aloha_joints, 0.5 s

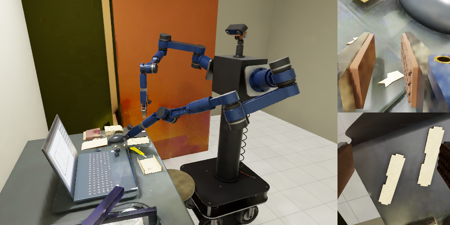R joints 3 53 -81 -78 -77 77, 503 -245 103, 0 1 -100, 34 94 1, 59. L joints 14 82 -52 -54 18 -42, 690 -17 53, 57 -53 -63, -69 -73 -1, 19. Camera 824 1152 641, -32 -88 -34, -94 34 0
[0.250, 1.424, -0.915, -0.944, 0.312, -0.729, 0.25, 0.052, 0.924, -1.409, -1.368, -1.345, 1.349, 0.78]

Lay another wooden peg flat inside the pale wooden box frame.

[0.265, 1.422, -0.922, -0.909, 0.306, -0.756, 0.25, 0.052, 0.924, -1.409, -1.368, -1.345, 1.349, 0.80]
